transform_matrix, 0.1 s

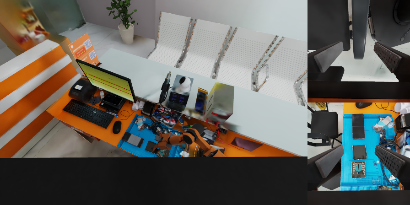R 318 -2 144, 21 46 -86, 91 -42 -1, 70. L -60 365 -54, 0 0 -100, -34 -94 0, 70. Base. Camera 58 0 990, 56 0 -83, -1 -100 0
right matrix: 0.362 0.909 0.209 0.318 0.781 -0.418 0.465 -0.002 0.510 -0.005 -0.860 0.144; gripper: 0.070
left matrix: 0.940 -0.340 -0.001 -0.060 -0.340 -0.940 -0.002 0.365 0.000 0.002 -1.000 -0.054; gripper: 0.070
base: 0.000 0.000 0.000

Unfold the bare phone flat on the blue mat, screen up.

right matrix: 0.362 0.909 0.208 0.318 0.780 -0.417 0.465 -0.002 0.510 -0.006 -0.860 0.144; gripper: 0.073
left matrix: 0.940 -0.340 -0.001 -0.064 -0.340 -0.940 -0.001 0.366 -0.001 0.002 -1.000 -0.057; gripper: 0.072
